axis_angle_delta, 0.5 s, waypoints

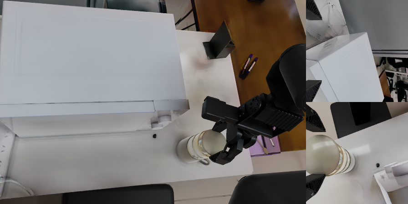R 246 -147 196, -14 3 -99, 96 -24 -14, 82. L 265 450 343, 77 -29 -57, -34 -94 1, 108. Camera 123 218 849, 32 -25 -91, 1 -96 27

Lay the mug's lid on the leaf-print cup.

right position: 0.0 0.1 -1.2; rotation: 0.50 0.13 0.85 0.3; gripper: 7.5
